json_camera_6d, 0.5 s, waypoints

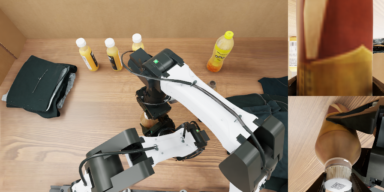R 16 59 605, -14 54 83, 53 75 -39, 28. L 19 95 683, -53 -40 75, -79 56 -25, 63. Camera 752, -6 -44 -89
{"right": {"position": [0.016, 0.059, 0.605], "rotation": [0.837, -0.386, 0.389, 0.529, 0.751, -0.395], "gripper": 0.028}, "left": {"position": [0.019, 0.095, 0.683], "rotation": [0.321, 0.720, 0.615, -0.787, 0.564, -0.250], "gripper": 0.063}}

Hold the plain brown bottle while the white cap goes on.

{"right": {"position": [0.015, 0.060, 0.610], "rotation": [0.854, -0.350, 0.384, 0.500, 0.755, -0.424], "gripper": 0.021}, "left": {"position": [0.019, 0.095, 0.683], "rotation": [0.320, 0.721, 0.615, -0.787, 0.564, -0.251], "gripper": 0.045}}
